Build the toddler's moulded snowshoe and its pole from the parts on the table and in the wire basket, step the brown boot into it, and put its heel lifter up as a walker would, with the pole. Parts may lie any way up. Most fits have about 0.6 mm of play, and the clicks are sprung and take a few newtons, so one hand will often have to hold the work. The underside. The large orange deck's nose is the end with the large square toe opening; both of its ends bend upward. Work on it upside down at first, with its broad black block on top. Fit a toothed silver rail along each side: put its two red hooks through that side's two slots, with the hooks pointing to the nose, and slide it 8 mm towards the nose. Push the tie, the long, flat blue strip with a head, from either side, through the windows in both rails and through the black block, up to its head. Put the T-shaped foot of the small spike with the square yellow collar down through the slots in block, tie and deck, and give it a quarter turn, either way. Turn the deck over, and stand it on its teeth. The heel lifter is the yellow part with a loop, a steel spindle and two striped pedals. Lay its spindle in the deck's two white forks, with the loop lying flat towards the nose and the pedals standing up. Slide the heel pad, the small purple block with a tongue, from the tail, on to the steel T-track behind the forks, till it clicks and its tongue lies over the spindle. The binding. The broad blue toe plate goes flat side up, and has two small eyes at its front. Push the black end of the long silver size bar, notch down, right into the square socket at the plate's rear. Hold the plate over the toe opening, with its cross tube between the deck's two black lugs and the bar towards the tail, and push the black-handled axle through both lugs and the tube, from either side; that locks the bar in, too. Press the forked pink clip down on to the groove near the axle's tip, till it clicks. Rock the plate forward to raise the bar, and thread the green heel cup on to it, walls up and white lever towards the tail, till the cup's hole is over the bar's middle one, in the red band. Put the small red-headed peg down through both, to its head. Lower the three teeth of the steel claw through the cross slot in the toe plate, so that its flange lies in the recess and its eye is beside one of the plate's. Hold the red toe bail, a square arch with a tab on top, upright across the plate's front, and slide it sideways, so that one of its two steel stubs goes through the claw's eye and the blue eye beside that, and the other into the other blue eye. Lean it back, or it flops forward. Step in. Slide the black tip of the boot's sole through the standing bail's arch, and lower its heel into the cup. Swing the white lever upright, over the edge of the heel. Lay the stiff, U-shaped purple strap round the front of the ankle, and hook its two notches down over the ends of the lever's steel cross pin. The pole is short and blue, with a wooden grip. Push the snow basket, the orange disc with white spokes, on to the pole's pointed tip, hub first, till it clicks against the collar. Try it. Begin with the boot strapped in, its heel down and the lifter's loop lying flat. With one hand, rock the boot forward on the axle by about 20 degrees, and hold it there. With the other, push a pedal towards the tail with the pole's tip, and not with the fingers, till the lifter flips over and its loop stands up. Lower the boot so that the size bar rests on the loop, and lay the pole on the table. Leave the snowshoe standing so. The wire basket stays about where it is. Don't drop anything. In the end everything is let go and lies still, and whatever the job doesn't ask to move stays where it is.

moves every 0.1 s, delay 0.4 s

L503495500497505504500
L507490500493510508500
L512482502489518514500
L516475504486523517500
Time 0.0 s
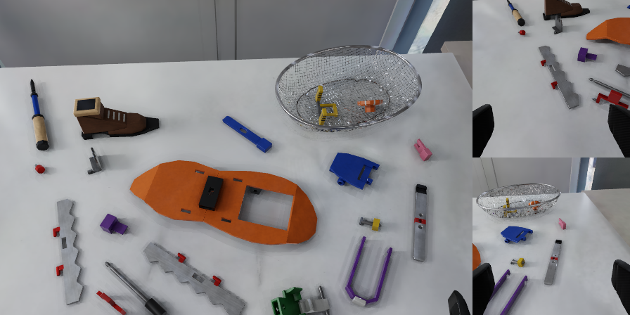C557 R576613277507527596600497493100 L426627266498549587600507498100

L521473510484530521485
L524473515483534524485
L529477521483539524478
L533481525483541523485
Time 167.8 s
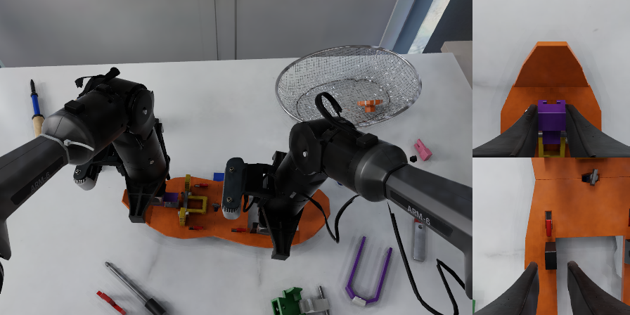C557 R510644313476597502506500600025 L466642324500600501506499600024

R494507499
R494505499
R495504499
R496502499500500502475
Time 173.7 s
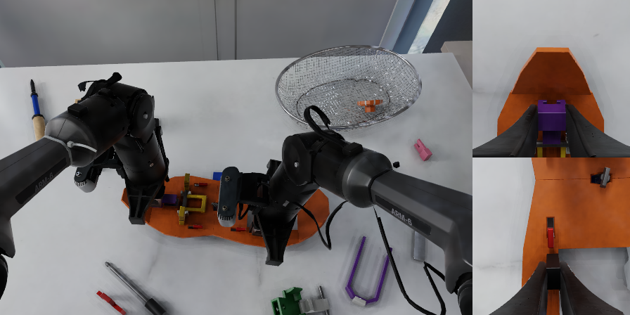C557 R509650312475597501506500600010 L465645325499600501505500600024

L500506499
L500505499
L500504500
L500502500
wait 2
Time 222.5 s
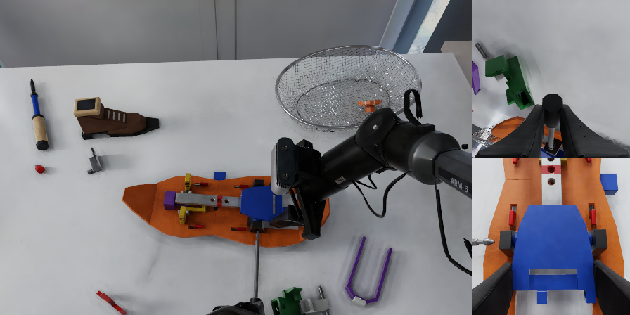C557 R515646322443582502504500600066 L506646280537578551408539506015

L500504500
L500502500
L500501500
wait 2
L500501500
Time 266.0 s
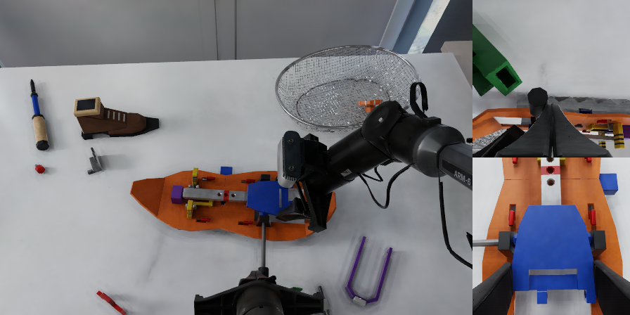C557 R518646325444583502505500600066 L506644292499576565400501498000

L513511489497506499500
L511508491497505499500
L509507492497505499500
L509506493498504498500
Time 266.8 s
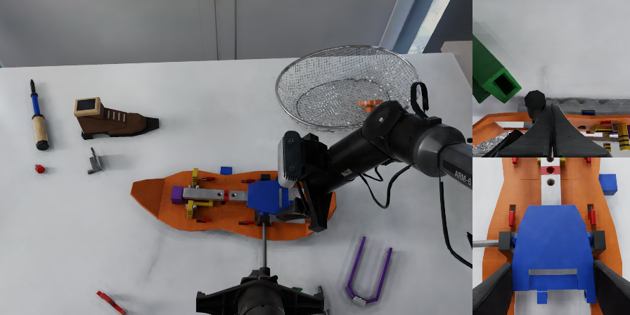C557 R518646325444583503504500600066 L507646292500576565400499501000

L505500497
L508502499499500498500
R500501499500500500490 L511504500500500497500
L511503503
L510501506500500497500
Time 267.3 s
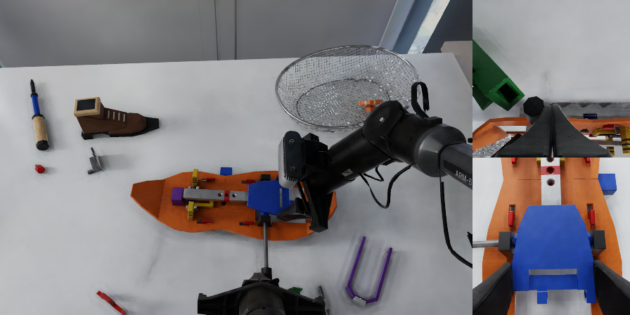C557 R518646325444583502504499600066 L508647291500577564400499502000

R499502498 L510497509500500497500
R498502498 L510496512500501497500
R498502498 L509495513500501496500
R498502497 L509495514500500496500
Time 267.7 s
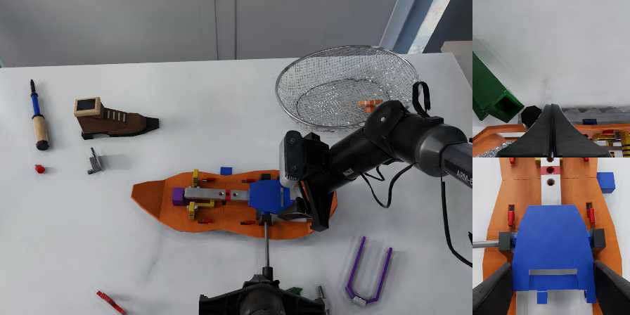C557 R519646326444583503504499600066 L508649291499577564400498502000

R497502496 L509494515501500496500
R497502496 L510493516501500496500
R496502495 L510492516501501496500
R495502495 L510491517501501495500
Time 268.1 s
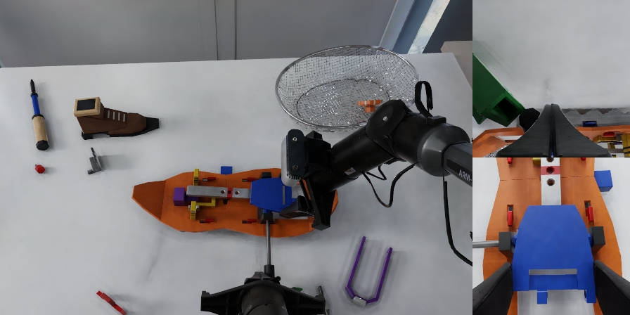C557 R520646326444583504505498600066 L508650293499578563400497502000

R495502494 L510491517501501495500
R495502494 L510489518501500495500
R495502494 L511489519502500495500
R494502493 L510488520502500495500
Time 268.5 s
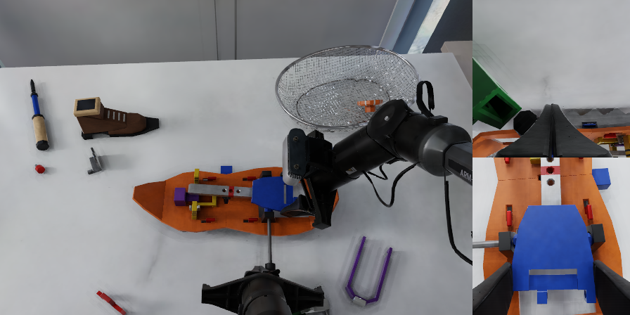C557 R520646327445583505505497600066 L508651295498578563400496502000

R493502492497498501490 L510488521502500495500
R493502491497497501490 L509487522502500495500
R492502490497497501490 L509486522503499495500
R491502489497497501490 L510485523503499494500
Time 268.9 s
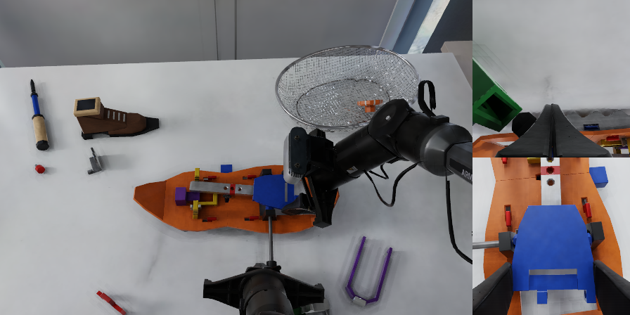C557 R521645328445583507507496600066 L509651297499579562400496503000

R491503488496496501490 L510484521503499494500
R490503487496496501490 L510483522503499494500
R490503486495496502490 L510483523503499493500
R489503485495496502490 L510482521504499493500
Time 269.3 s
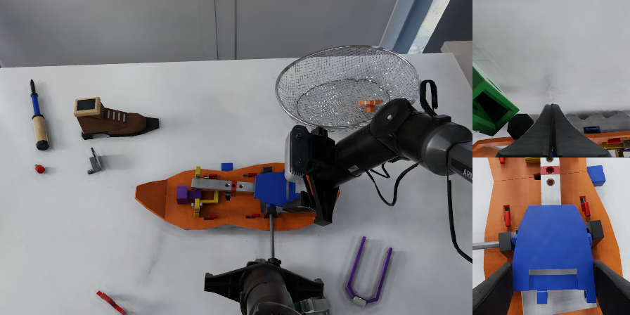C557 R522645329445583509508495600066 L509652299498579561400495504000

R489503484495495502490 L510482519504499493500
R488504483494495502490 L510482518504499493500
R488503483494495502490 L510481518504499493500
R488503483495495502490 L510481518504499494500
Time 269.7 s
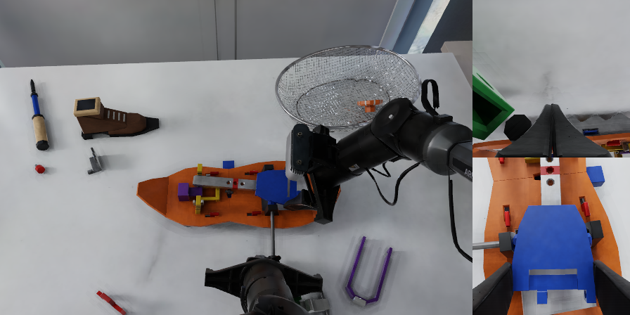C557 R522645330446583510509494599066 L509653301498580560400495503000

R488503483495495502490 L510481518504499494500
R488504483494495502490 L510481518504499493500
R487504482494495502490 L509481517504499493500
R487503482494495502490 L509481517504499493500
R491503490494492501490 L508490504501500496500
R495502497494490500490 L506499492498500498500
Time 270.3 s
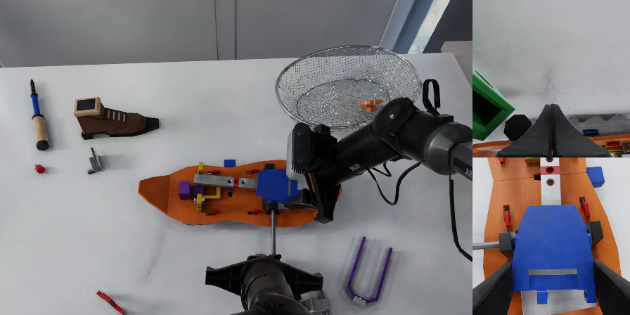C557 R522645330446583511509493599066 L509653301498580560400495504000

R498501500494489500490 L505503487497501500500
R497501499496491500490 L511489490
R498500499499493500490 L517475495
R499499501501496500490 L514476498
R498499501502497500490 L512481500
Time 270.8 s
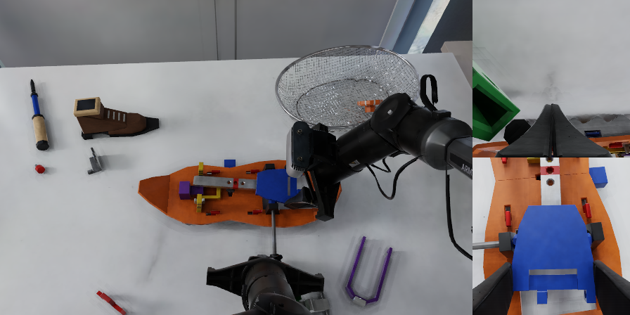C557 R522645330445584506506497600066 L510653300499580560400496504000

R498499502502497500490 L510486501502501497500
R498499502502497500490 L509485512503501496500
R498499502502497500490 L508483521504500496500
R498499502502497500490 L507483522504501496500
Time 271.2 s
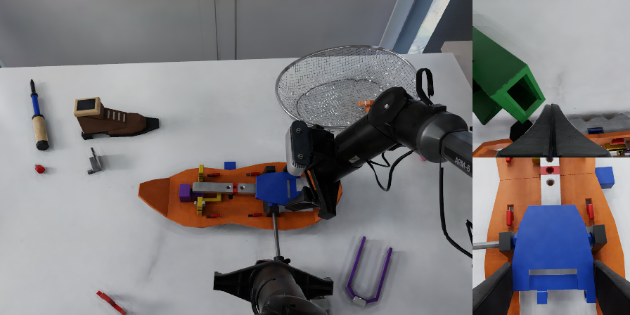C557 R522646329445584500502501600066 L512651298496582557400493503000

R498499500 L507483521503500496500
R498500497 L507483520503500496500
R498500496 L507483521503500495500
R497500494 L507483521503499495500
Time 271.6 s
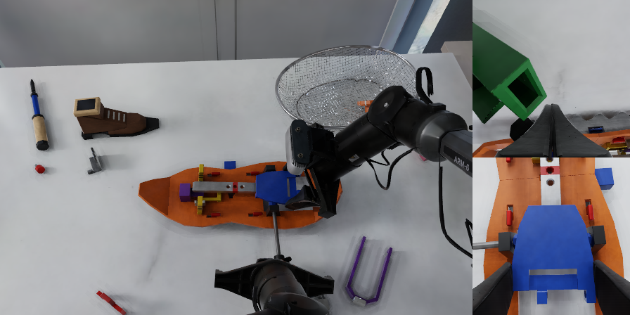C557 R522646330445584501501500600066 L512651299496582557400492503000

R497501494 L507482522503499495500
R496501492 L506482523504498495500
R495501491497498501490 L505481524504498495500
R495501490497498501490 L505481525504498494500
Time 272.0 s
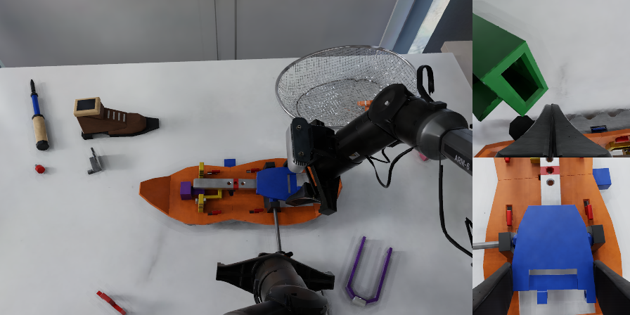C557 R522645332446584503501497600066 L512652301496582557401491506000

R494502489496498501490 L505480525504498494500
R494502488496498501490 L506482524504499495500
R494502489496498501490 L503486520503499497500
R495501490496499501490 L503489517502500498500
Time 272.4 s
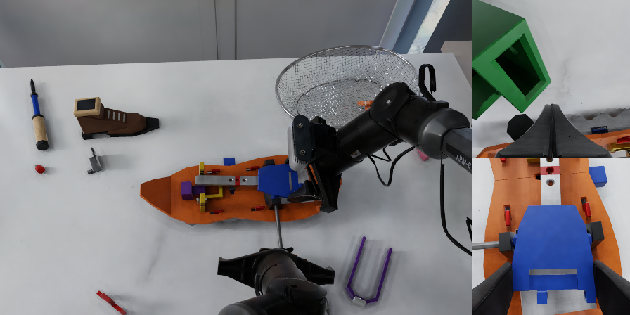C557 R523645333446584504501495600066 L513652303496582557401491506000

R495501491497499501490 L503490514502499497500
R495501492 L501491510502499497500
R497501494 L499493507
R497500494 L499493507
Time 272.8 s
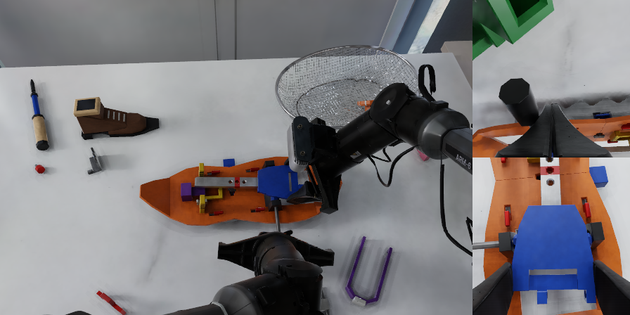C557 R523645332446584503500497600066 L513649309498581558400494504000

R497501494 L499493507
R497501494 L499493507
R497500494 L499493506
R497500495 L500494505
R497500495 L500494503
R497500495 L500495502
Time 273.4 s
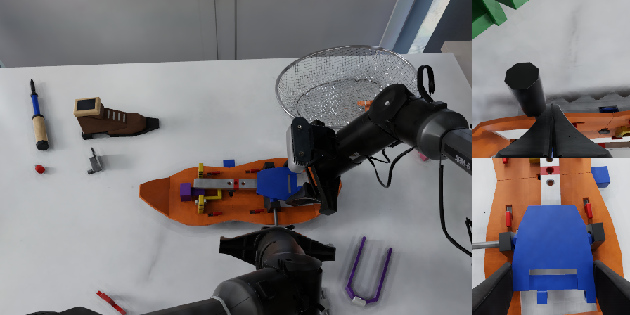C557 R522646332445584502501498600066 L514649310499581559400495505000

R498500496 L500496501
R498500496 L501497501
R498500497 L501498500
R499500497
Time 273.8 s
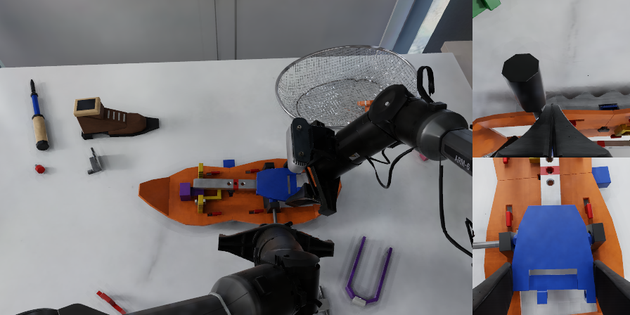C557 R522646331445584502501499600066 L513648311499581559400496504000

R499500497
R499500497
R499500499500497500490 L494491493499500500500
R500500501500496500490 L487484486498500499500
R501499503500495501490 L479476479497494496500
R504499508501496501490 L472474474495488493500
R508498511503497500490 L475484475492475486500
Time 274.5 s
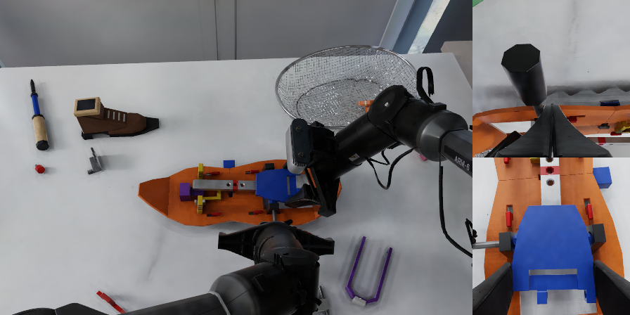C557 R522646331445584502501499600066 L514648312499580560400497504000

R509498512505498499490 L481494477489465481500
R510497511505499499490 L488502478487458478500
R510497511505499499490 L492506478485456477500
R511497512505499499490 L497505479485455477500
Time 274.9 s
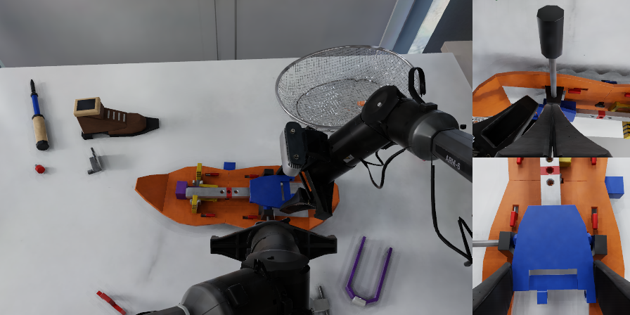C557 R519646328443582495497504600066 L513636307507580560400509499000

R510497511505499499490 L499505479485455477500
R509498510505499499490 L500505477484455479500
R508498507504500499490 L501507476483455479500
R507499506503500499490 L501512476483458482500
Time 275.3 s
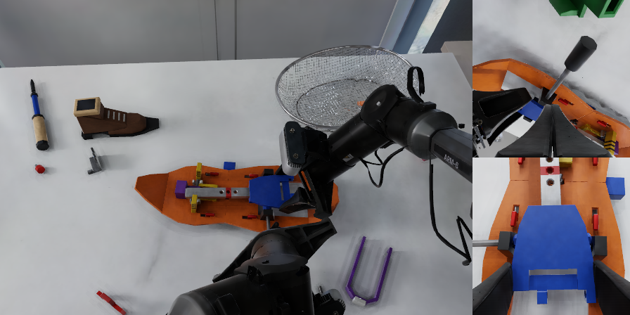C557 R519646329443582494497505600066 L513633300508584554416535458000

R505499505 L501517477483460485500
R504499504 L496530484488473493500
R502500502 L491541491492485500500
L488537495495493504500
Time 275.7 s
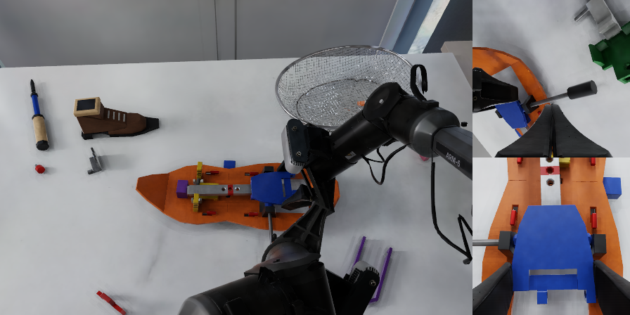C557 R520646330443582496496502600066 L518631294511588547457547423000

L488528497496497505500
L488518498497498505500
L488513499498498505500
L487513498498498505500
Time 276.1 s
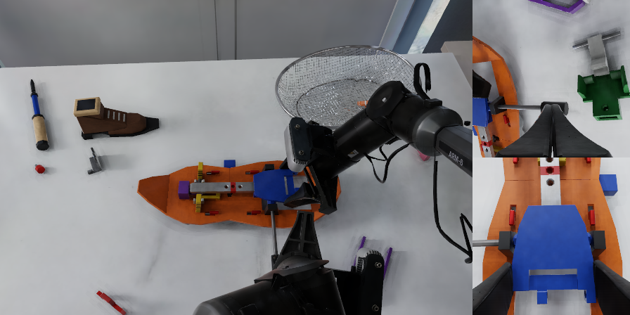C557 R521646331443582497496501600066 L521636290512590541487543411000

L487513498498498505500
L489512499498499505500
L492508499499499504500
L495504500
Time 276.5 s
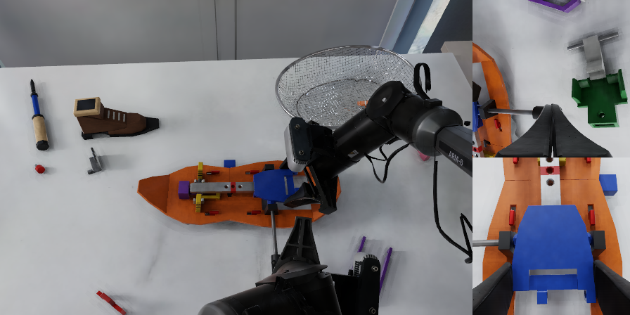C557 R521646331443582497496501600066 L521639290511591541487542410000

L496502500
L497501500
hold
hold
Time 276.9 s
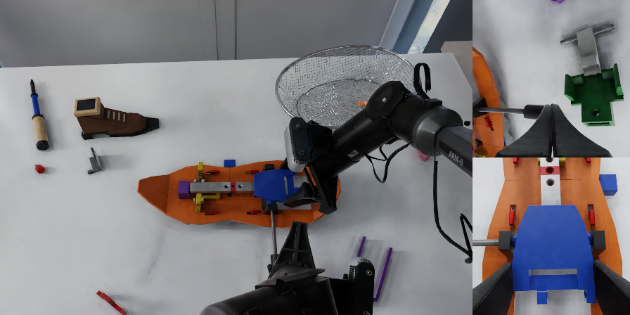C557 R521646331443582497496501600066 L519641289509591539487540410000

hold
hold
hold
L498500501
